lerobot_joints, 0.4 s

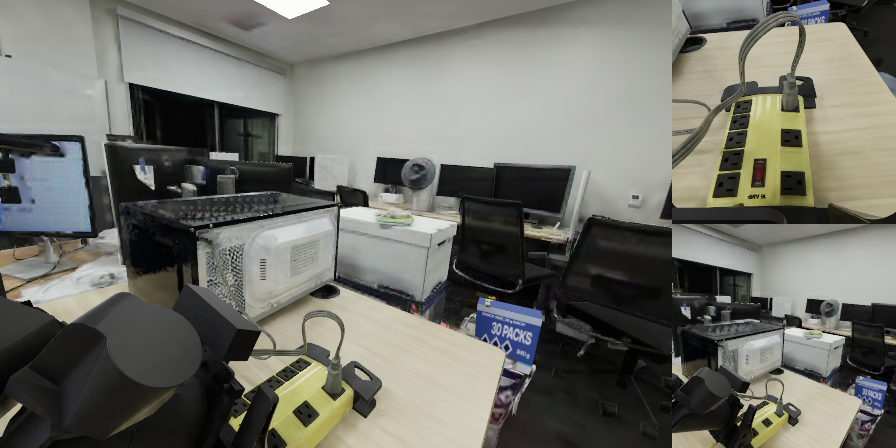R joints -52 115 69 4 -41 -27, 370 -318 70, 86 -4 -51, -8 -99 -6, 73. Camera 221 -533 377, 80 56 -22, 58 -81 6
{"j1.pos": -51.9, "j2.pos": 115.1, "j3.pos": 69.1, "j4.pos": 3.7, "j5.pos": -40.6, "j6.pos": -26.5, "grip.pos": 99}

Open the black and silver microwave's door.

{"j1.pos": -51.6, "j2.pos": 114.7, "j3.pos": 69.9, "j4.pos": 5.5, "j5.pos": -40.6, "j6.pos": -26.5, "grip.pos": 100}
